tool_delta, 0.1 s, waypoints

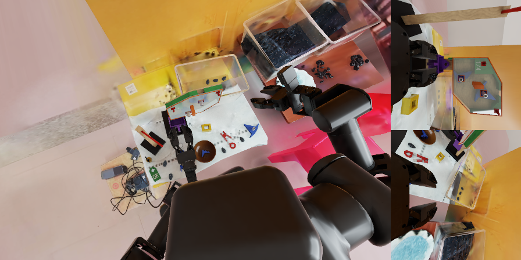R 275 740 364, -43 77 48, 74 0 67, 48. L -70 808 231, -27 0 96, 96 0 27, 27. Camera 900, 1 96 27, 100 -1 0

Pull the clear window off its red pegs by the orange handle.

R500500500500500500501 L503502472500500500501
